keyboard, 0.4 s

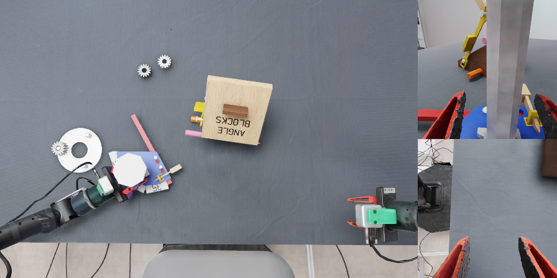R 314 732 -77, -56 83 0, 1 0 100, 39. L -210 909 15, 87 -4 50, 50 1 -87, 60. Camera 995, -1 99 11, 100 1 0

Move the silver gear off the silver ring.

L> a11 r2 s4
